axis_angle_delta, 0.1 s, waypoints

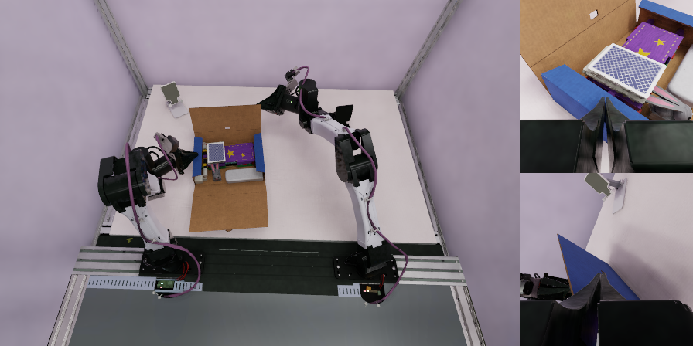R 553 47 147, 44 89 -12, 41 -32 -85, 0. L 369 277 79, 68 -73 -8, -73 -68 2, 0. Camera -187 29 930, 49 1 -87, 3 -100 0

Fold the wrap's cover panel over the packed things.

right position: -3.5 1.2 2.6; rotation: 0.29 0.31 0.91 5.1
left position: -1.1 -0.7 -2.6; rotation: -0.31 0.94 -0.15 8.5
